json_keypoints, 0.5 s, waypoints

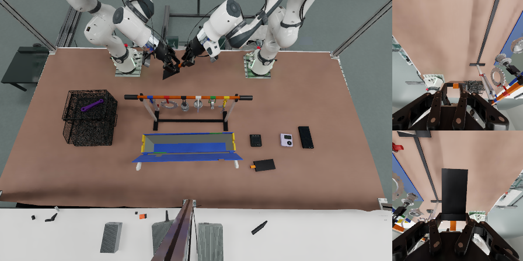R 256 -77 322, 1 58 -81, -100 0 -1, 67. L 248 -44 355, -2 -58 -81, 100 -2 -1, 39. Camera 868 27 1050, -31 0 -95, -1 100 0
{"right": {"points": [254.6, -147.1, 419.8, 298.8, -77.0, 322.8, 212.2, -77.3, 321.7]}, "left": {"points": [250.8, 25.8, 452.2, 277.9, -44.7, 354.4, 218.7, -43.5, 355.1]}}

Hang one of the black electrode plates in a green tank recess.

{"right": {"points": [255.1, -147.3, 419.7, 279.2, -77.2, 322.5, 232.4, -77.5, 321.9]}, "left": {"points": [254.7, 15.3, 441.6, 284.6, -54.8, 344.3, 225.3, -54.3, 343.8]}}
